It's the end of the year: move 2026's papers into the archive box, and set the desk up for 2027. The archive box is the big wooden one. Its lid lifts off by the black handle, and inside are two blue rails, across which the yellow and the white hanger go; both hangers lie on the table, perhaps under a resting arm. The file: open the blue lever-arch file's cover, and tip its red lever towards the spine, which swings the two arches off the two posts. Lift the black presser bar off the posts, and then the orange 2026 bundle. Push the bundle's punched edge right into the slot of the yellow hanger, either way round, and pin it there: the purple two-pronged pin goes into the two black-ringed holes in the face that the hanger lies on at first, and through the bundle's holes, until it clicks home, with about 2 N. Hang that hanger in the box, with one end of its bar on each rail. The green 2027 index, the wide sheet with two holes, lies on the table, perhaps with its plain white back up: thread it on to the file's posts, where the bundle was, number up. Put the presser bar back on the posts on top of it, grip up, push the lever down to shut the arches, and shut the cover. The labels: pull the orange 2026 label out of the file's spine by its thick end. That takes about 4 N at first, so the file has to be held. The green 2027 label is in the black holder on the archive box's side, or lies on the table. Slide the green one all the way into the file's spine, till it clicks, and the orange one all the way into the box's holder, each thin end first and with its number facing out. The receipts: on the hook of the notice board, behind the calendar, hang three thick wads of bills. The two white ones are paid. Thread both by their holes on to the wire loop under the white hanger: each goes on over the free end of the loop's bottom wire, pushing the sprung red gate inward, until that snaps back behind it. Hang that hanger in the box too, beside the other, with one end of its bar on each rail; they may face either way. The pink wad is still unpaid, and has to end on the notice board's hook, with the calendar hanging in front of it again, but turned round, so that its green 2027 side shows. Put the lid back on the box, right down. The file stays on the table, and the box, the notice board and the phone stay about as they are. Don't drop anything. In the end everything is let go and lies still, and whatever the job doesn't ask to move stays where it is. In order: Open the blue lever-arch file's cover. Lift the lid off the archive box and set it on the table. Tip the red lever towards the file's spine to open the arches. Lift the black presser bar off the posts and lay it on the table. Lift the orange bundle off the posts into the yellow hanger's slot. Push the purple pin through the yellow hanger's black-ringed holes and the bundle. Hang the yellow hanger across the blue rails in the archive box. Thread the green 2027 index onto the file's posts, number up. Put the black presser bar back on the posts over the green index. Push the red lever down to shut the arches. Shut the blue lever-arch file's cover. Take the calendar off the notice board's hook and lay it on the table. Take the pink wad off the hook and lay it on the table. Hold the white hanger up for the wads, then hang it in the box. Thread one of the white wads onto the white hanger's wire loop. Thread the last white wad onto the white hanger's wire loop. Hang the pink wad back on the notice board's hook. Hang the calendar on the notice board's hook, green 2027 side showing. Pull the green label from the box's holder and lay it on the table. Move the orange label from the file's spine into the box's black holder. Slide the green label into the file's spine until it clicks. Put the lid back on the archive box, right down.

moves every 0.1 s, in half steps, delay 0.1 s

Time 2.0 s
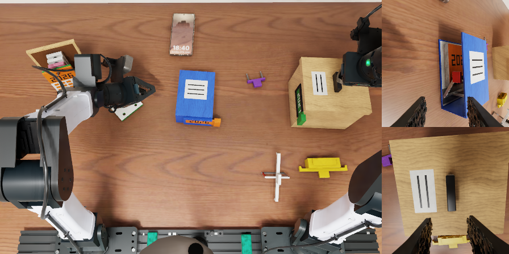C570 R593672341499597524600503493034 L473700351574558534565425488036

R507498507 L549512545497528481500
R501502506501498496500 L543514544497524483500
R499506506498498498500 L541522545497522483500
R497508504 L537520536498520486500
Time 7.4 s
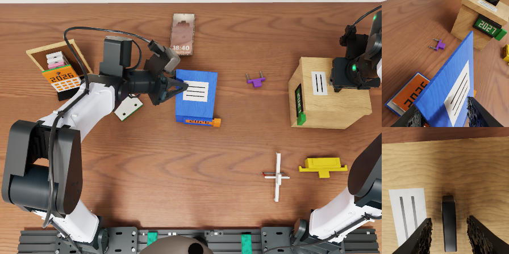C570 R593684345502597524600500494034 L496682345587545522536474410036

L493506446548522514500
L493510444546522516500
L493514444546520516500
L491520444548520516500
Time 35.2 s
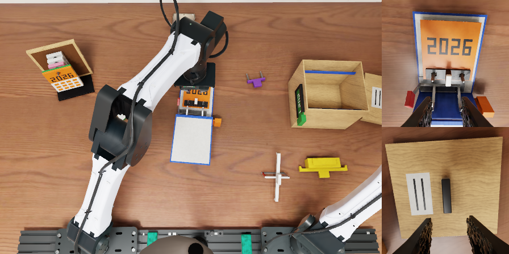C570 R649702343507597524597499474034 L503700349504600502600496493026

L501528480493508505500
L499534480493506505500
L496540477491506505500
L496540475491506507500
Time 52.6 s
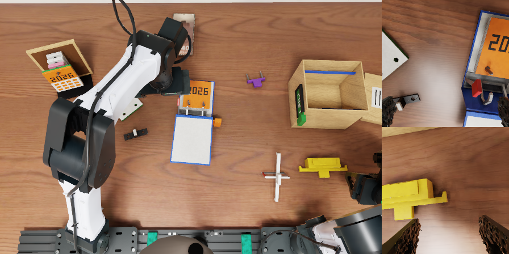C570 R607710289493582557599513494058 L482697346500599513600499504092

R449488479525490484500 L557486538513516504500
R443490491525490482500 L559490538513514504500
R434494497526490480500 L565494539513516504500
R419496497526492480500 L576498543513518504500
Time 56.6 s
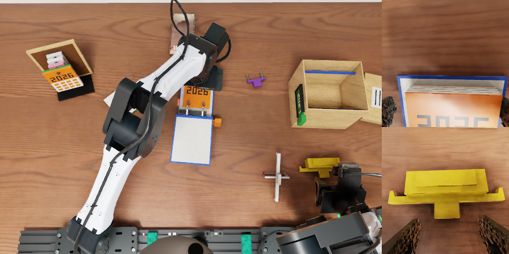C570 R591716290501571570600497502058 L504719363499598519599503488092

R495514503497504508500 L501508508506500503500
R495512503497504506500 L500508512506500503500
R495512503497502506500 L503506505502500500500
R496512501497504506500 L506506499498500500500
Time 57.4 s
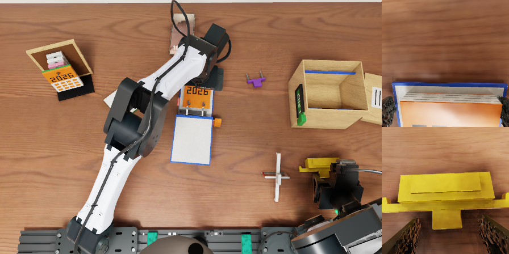C570 R591719292500571570600499501058 L505720364500598520599503488092

R496504499 L506500501
R496504497 L506500501
R496504497 L506500503
R498502498 L504500503
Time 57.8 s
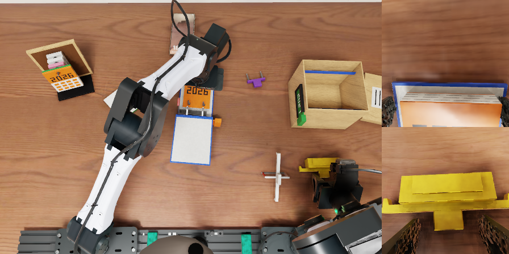C570 R590719292500571570600500501058 L505720364500598519599503488092

L504500501
hold
hold
hold
R500500500500502500460 L502500500502500500460
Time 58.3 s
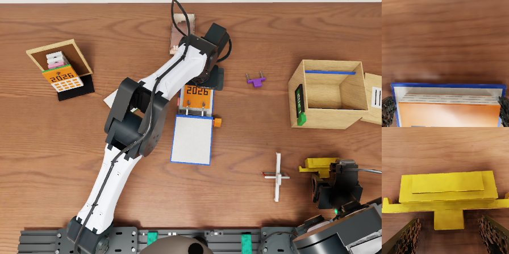C570 R590719292499572570600500501058 L505720364500598519599502488092

R500500500500502498460 L502500500500500500460
R500500500500500498463 L500500500502500500460
R500500500500500498474 L500500500502500500460
R502500500500500498474 L500500500502500500460
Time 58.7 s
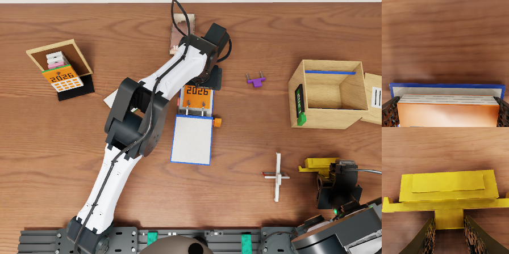C570 R590719292500572570600501500027 L505720364500598519599502488080

R502500500500500498474
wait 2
L498494500
L498488500
L498488500
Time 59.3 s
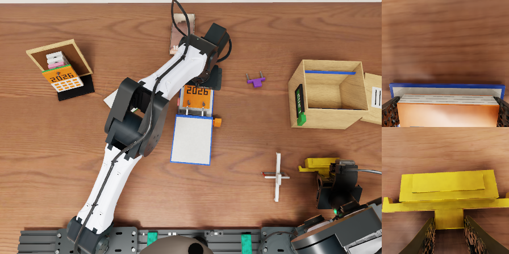C570 R590719292500571570600500500027 L505720364500598519599502488080

L498488500
L498490500
L498490500
L498490500
L498490500
L498490500
L498490502
L498490502
L498490500
L498490500
L498490500
L498490502
L500490502
L500492502
L500492502
L500492502
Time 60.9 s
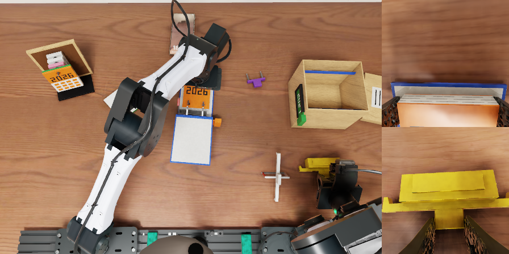C570 R590719292500571570600500500027 L505720364500598519599503488080

L502492502
L504492503
L504492501
L504494501
L504494503
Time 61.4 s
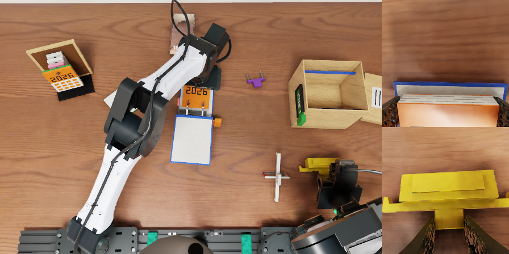C570 R590719292500571570600500500027 L505720364499598520599503489080

L502496502
hold
hold
R510484504501500496490 L504478503
R521470510501500494490 L505458505503500496490
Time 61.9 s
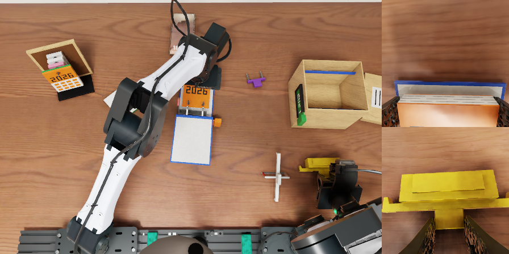C570 R590719292500572570600500500027 L505719363499598519599503489080

R523464510503500492490 L509442510505500495490
R524458512505498493490 L510436512505500495490
R519450509507498495490 L510434512505500495490
R519440509507500493490 L510440512505500495490
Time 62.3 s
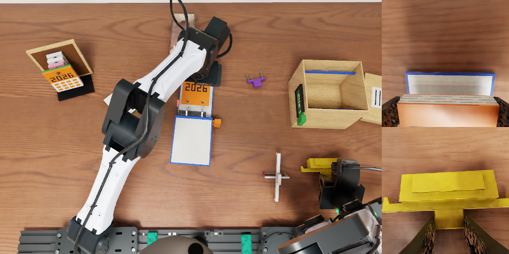C570 R590717291501574568600499500027 L504712363499598519599503489080

R520428511511500492490 L509442508503500496490
R520422513511498492490 L507442505500500498490
R498420526509492485490 L517452509500492488490
R479418541506486477490 L525472510498484477490
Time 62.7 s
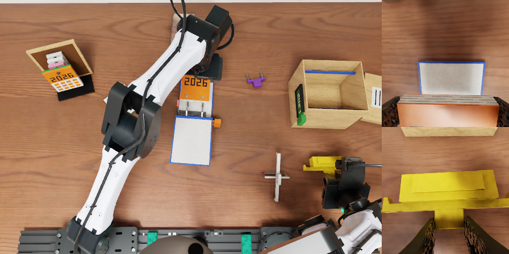C570 R590710291501574567600498501027 L504702363498598518599504489080

R471426542504486476490 L526492502492480474490
R467426541499492480490 L534476502492476464490
R463424539495494479490 L539454510495472457490
R465418541496496475490 L537456506489468454490
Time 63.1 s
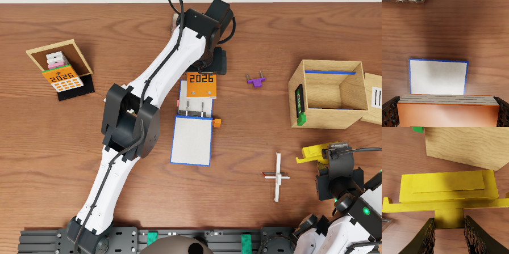C570 R582700298502573568597482517027 L508699362507598516600493496080

R471420540494500473490 L534462502488466451490
R491442527495510481490 L526474500488474462490
R496442526496510477490 L523480494485478467490
R489438531494506473490 L524488492483478467490
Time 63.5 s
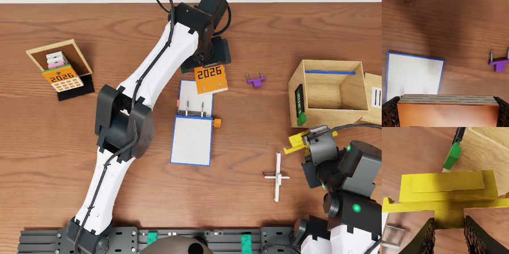C570 R574691303506575565591469528027 L513692363524596516596474510080

R484432534498502475490 L523492494485480469490
R488424538502502474490 L521486495485478467490
R484424538501500470490 L521480495485476467490
R482426538503498472490 L519482495485478469490
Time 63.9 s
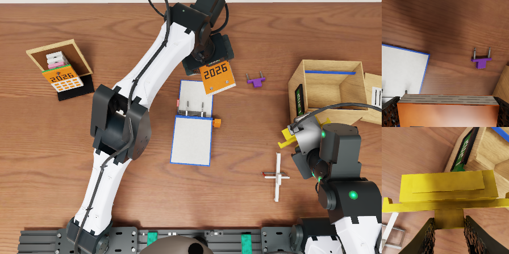C570 R568683308512577562584459536027 L517690363536592515590462520080

R479422541503498472490 L521482495483478467490
R477420543501496470490 L523484496484478465490
R477422543502494474490 L519488493483480469490
R475422542503492472490 L520484491481478466490
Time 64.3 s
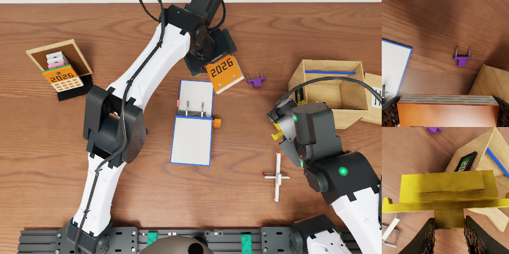C570 R562675314519578560573448545027 L520686363547587516581450530080

R469422541501488468490 L523480494480476462490
R473432538502488474490 L517482493481480468490
R475430540503488472490 L518484491481480470490
R471426540499486467490 L524482490481480466490
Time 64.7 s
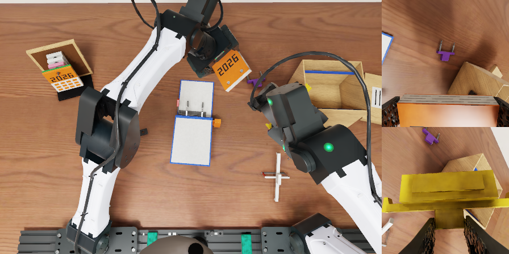C570 R556667319526576559560439552027 L524682362558579518569440540080

R467428541501486472490 L522486489481482468490
R465432543499486469490 L527484482479484468490
R467438539497486469490 L534484479479484468490
R467442541499488471490 L534486477481486470490
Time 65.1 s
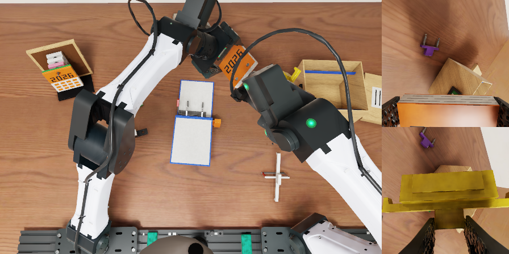C570 R550659324533574558544433560027 L527679363567571522555432549080

R481458527501492482490 L534482479477484466490
R495468517506498491490 L536480478478482464490
R503476509505500495490 L530488477478488472490
R501480508 L521500473479494482490
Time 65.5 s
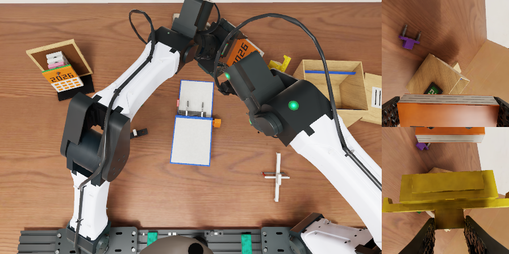C570 R547655328537572559535431563027 L530674363575560528538426556080

R499482508 L516504478484500489490
R499482506 L511510482487500496490
R499486506 L509510481490502498490
R500492502 L512504478492504499490
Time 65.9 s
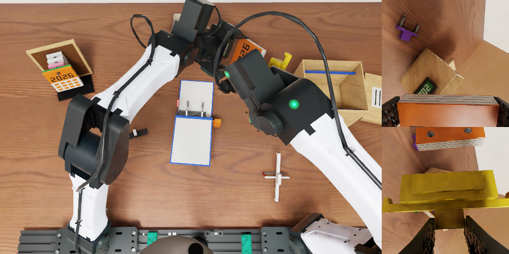C570 R547653328537571560535430562027 L531674362576559527533429562080

L514496478
L516492478498504498490
L515488480
L513494484
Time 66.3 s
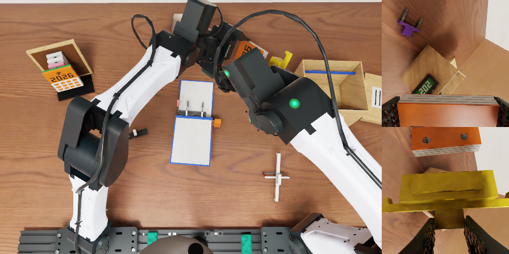C570 R547652328538571560534429562027 L532673360576559526534429562080

L509498485
L506504487
L506506487
L508508487
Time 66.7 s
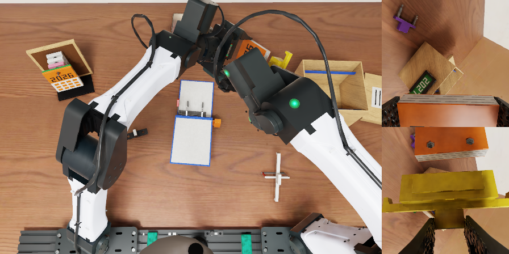C570 R547652328538571560534429562027 L533670359577558527533428561080

L508510489
L506512489
L506512491
L506512491
L506510491
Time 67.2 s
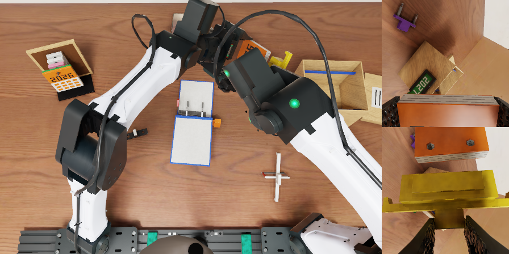C570 R547652328538571560534429562027 L533670358577559527533428561080

L505508493
L503506496
hold
hold
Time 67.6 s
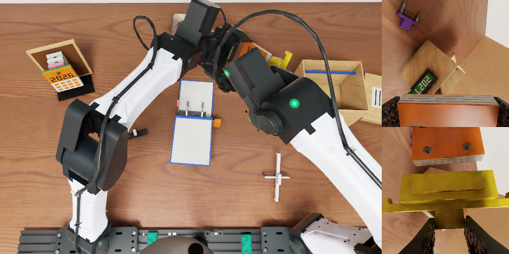C570 R547652328538571560534429562027 L533671357577559526534429562080

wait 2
L505498493498504498490
L506496489
L509496485498506498490
L509496485
L511488484
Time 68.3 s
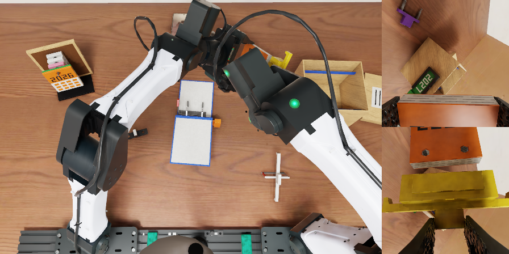C570 R547652328538571560534429562027 L534672356577559524534430562080

L511484482502506498490
L509482485
L504484490
L501488494
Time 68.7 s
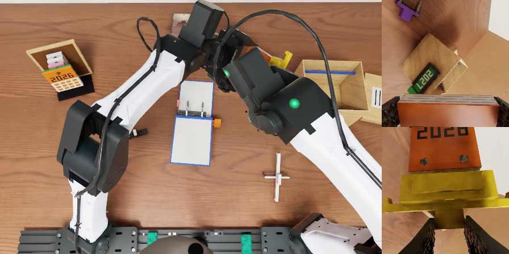C570 R547652328538571560534429562027 L536671354578558522535430562080

L501492496
L501492496
L501492496
L500492498
L500494498
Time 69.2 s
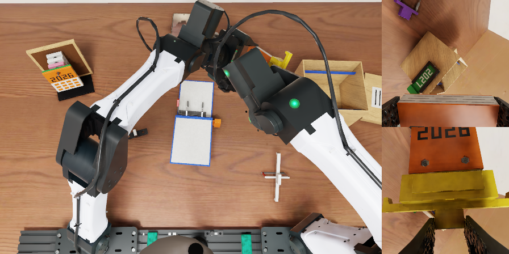C570 R547652328538571560534429562027 L536670354578558522535429562080

hold
hold
hold
hold
L502498498
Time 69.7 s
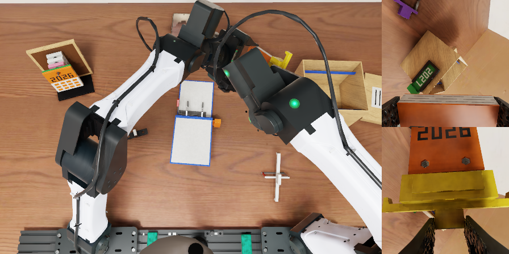C570 R547652328538571560534429562027 L536670354578558522535429561080

L502496500502498502490
L500496500501494504490
L500494500502494502490
L500492502504494503490
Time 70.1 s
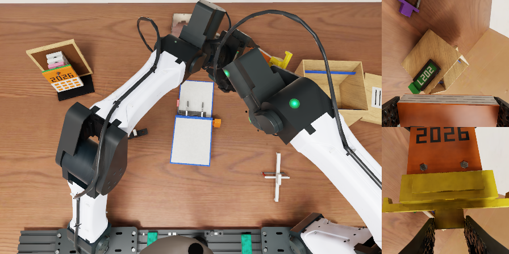C570 R547652328538571560534429562027 L536669353578559521536430561080

L500494498
L503494492
L506492487498498500490
L504494487
